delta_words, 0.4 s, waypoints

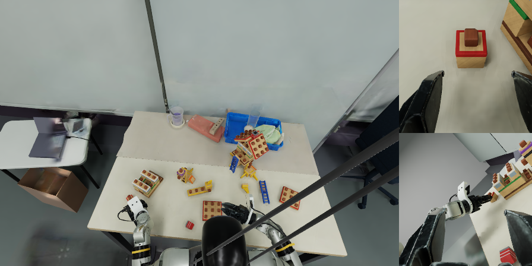R 128 832 315, -93 -12 34, 16 71 69, 49. L -286 970 375, -53 52 67, 79 0 62, 55. Camera 1016, 2 75 66, 100 -3 0

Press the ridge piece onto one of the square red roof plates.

R tipaway 0 open 1 L left 4 near 2 ccw 1 open 1
